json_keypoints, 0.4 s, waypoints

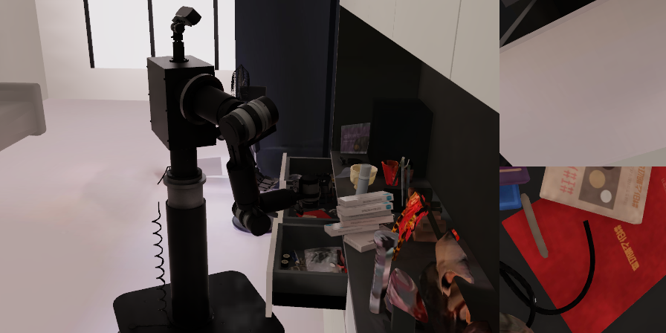R 478 -92 -59, -3 -3 -100, -96 -26 3, 104, tips -111 -44 143, -152 -163 134, -126 -184 135, -100 -202 127. L 484 415 -83, 91 29 -30, 29 -96 -4, 114, tips -112 41 144, -161 174 130, -135 196 130, -109 215 121. Base. Camera -475 -1763 821, 36 87 -34, 92 -38 0
{"right": {"points": [481.7, -88.7, 61.3, 537.9, -75.5, -60.7, 418.5, -107.8, -56.4], "thumb": [-111.2, -44.2, 142.8], "index": [-152.0, -162.9, 134.2], "middle": [-126.2, -183.7, 134.8], "ring": [-100.0, -202.2, 126.9]}, "left": {"points": [374.4, 380.5, -47.3, 503.0, 350.9, -85.8, 464.2, 479.1, -80.7], "thumb": [-111.7, 41.2, 144.1], "index": [-160.7, 174.1, 129.9], "middle": [-135.5, 196.1, 129.5], "ring": [-109.0, 215.1, 121.4]}, "base": [0.0, 0.0, 0.000]}

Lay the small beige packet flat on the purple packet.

{"right": {"points": [481.1, -87.3, 20.8, 533.4, -75.0, -102.9, 414.4, -106.0, -95.0], "thumb": [-111.2, -44.1, 142.9], "index": [-152.3, -163.3, 134.0], "middle": [-126.6, -184.1, 134.7], "ring": [-100.6, -203.0, 126.6]}, "left": {"points": [374.5, 380.4, -47.2, 503.0, 350.9, -85.9, 464.1, 479.0, -80.7], "thumb": [-111.7, 41.4, 144.1], "index": [-160.5, 173.9, 130.0], "middle": [-135.2, 195.7, 129.7], "ring": [-108.6, 214.6, 121.7]}, "base": [-0.2, 0.0, 0.000]}
